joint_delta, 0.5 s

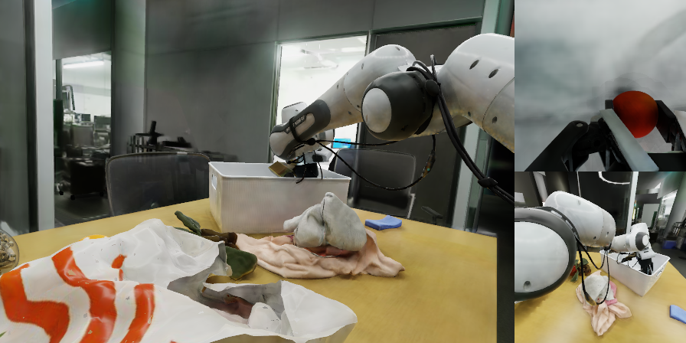R joints -17 55 -15 -57 -9 115 99, 685 -420 34, -9 -34 -94, 86 -51 10, 39. Camera 98 476 292, 68 -72 -14, -72 -69 7

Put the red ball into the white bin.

R491519505531519501490521
